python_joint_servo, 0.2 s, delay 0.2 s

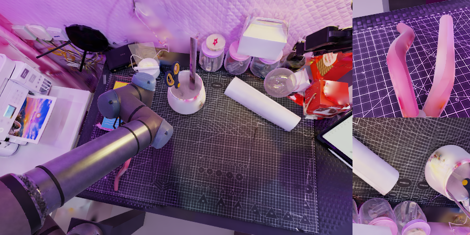R joints 77 -90 86 -99 -60 -22, 584 -216 431, 32 43 -84, -28 89 35, 46. L joints 60 -66 110 -94 -97 -8, 367 257 28, -60 21 -77, 33 95 0, 35. Camera 262 -8 820, 31 13 -94, 17 -98 -8
right.servo_j([1.342, -1.579, 1.501, -1.725, -1.055, -0.384])
right.gripper.move(0.046)
left.servo_j([1.047, -1.156, 1.914, -1.633, -1.689, -0.134])
left.gripper.move(0.035)

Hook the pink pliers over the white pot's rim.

left.servo_j([1.047, -1.169, 1.908, -1.615, -1.689, -0.134])
left.gripper.move(0.000)
